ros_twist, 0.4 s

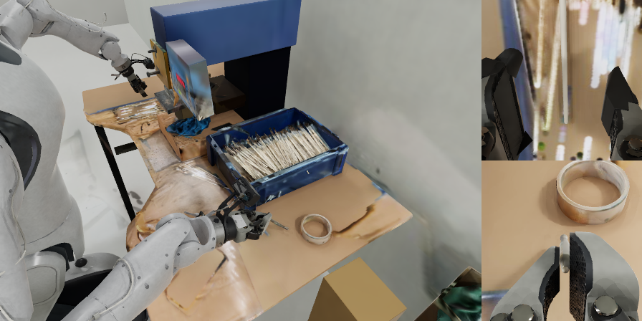R 503 -308 124, 96 2 -28, 2 -100 0, 5. L 403 644 63, 37 0 -93, 2 -100 1, 41. Camera 212 -709 751, 35 67 -66, 88 -47 0

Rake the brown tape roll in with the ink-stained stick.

right_twist: {linear: {x: -0.028, y: -0.001, z: -0.045}, angular: {x: -0.01, y: 0.20, z: 0.01}}
right_gripper: {position: 0.000}
left_twist: {linear: {x: 0.000, y: 0.000, z: 0.000}, angular: {x: 0.00, y: 0.00, z: 0.00}}
left_gripper: {position: 0.042}
